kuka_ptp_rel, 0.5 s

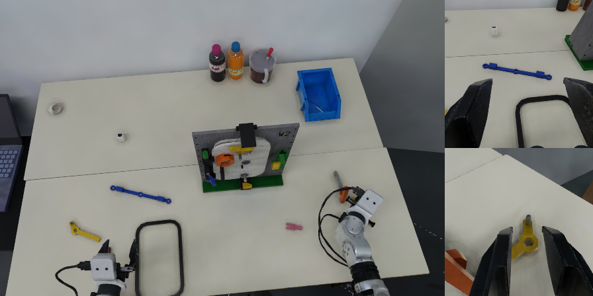R joints -21 -55 17 18 75 8 -44, 347 -410 53, 64 -63 -45, -69 -72 3, 25. L joints 31 51 50 -44 -73 43 2, 251 278 180, 94 -8 -33, -8 -100 1, 61. Camera 79 22 1017, 44 -2 -90, -8 -100 -2

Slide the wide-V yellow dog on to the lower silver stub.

R: PTP_REL {A1 -0.03, A2 0.37, A3 -0.41, A4 0.72, A5 1.53, A6 1.50, A7 1.18}
R: GRIP(23.9)
L: GRIP(62.1)
